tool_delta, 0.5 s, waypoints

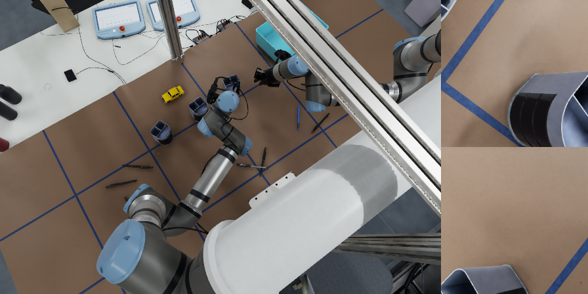R 182 1191 706, -40 87 27, 84 47 -27, 28. L 61 1211 623, 12 86 49, 32 -50 80, 28. Camera 1361, 0 95 30, 100 0 0

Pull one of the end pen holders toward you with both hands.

R447493517503497507501 L500500500500500500499
